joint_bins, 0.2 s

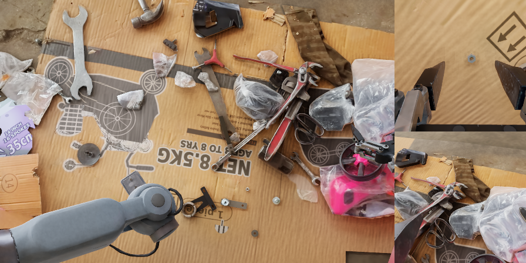R joints -95 54 38 107 28 -20 -13, 418 -322 250, 78 22 -58, 26 -96 -2, 101. L joints 49 -50 44 -97 -121 -14 -64, 194 142 37, 0 3 -100, 63 -78 -2, 56. Camera 126 42 1218, 24 2 -97, 6 -100 0

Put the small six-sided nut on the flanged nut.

128 128 128 128 128 128 128 255 128 127 128 130 128 128 129 49
